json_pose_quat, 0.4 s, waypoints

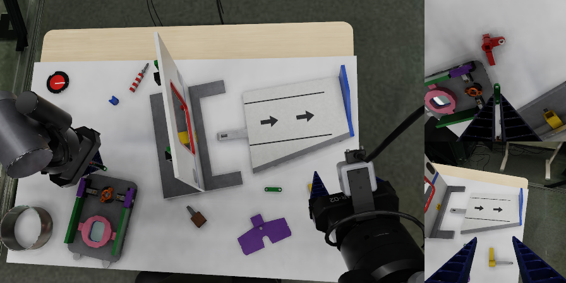R 244 -320 200, 72 19 -67, 26 -97 0, 57. L 269 152 79, 0 1 -100, 88 -47 0, 9. Camera 155 -203 856, 21 13 -97, 3 -99 -13
{"right": {"position": [0.244, -0.320, 0.200], "rotation": [0.054, -0.905, -0.117, -0.405], "gripper": 0.057}, "left": {"position": [0.269, 0.152, 0.079], "rotation": [0.003, -0.857, -0.515, -0.003], "gripper": 0.009}}

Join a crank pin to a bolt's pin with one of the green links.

{"right": {"rotation": [0.054, -0.905, -0.117, -0.404], "gripper": 0.058}, "left": {"position": [0.217, 0.166, 0.082], "rotation": [0.003, -0.891, -0.453, -0.005], "gripper": 0.000}}
